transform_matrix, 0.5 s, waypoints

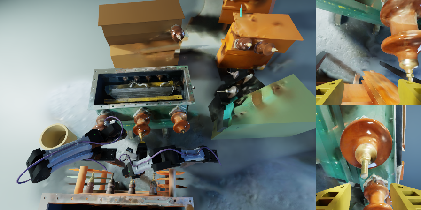R 67 56 768, 92 3 -40, 40 -10 91, 42. L 121 197 805, 36 -26 -90, 24 -90 36, 57. Camera -145 -42 1767, 45 0 -89, 1 -100 1
right matrix: 0.012 0.401 0.916 0.067 0.995 -0.098 0.030 0.056 0.102 0.911 -0.400 0.768; gripper: 0.042
left matrix: 0.904 0.237 0.357 0.121 0.341 -0.903 -0.262 0.197 0.260 0.358 -0.897 0.805; gripper: 0.057

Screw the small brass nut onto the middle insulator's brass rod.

right matrix: -0.033 0.392 0.920 0.050 0.997 -0.056 0.059 0.061 0.075 0.918 -0.389 0.771
left matrix: 0.904 0.237 0.357 0.122 0.340 -0.903 -0.262 0.197 0.260 0.358 -0.897 0.805
